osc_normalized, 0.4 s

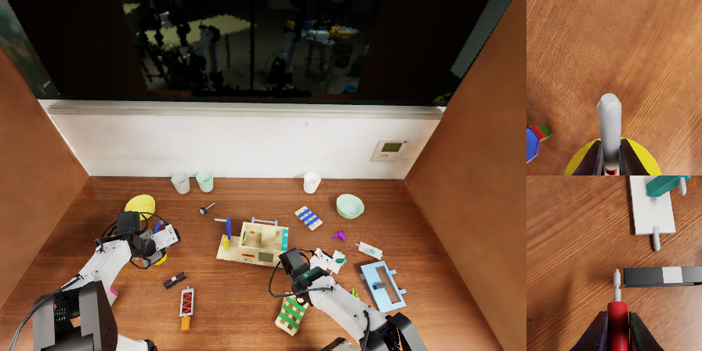R 249 -234 70, 46 -41 -79, -63 -78 4, 12. L 336 291 94, 43 -20 -88, -81 -52 -27, 10. Camera -57 -32 886, 69 -3 -73, -1 -100 3

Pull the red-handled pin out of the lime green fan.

[0.237, 0.039, -0.109, -0.110, -0.244, 0.133, 1.00, 0.018, -0.032, -0.027, 0.243, 0.142, -0.092, 1.00]
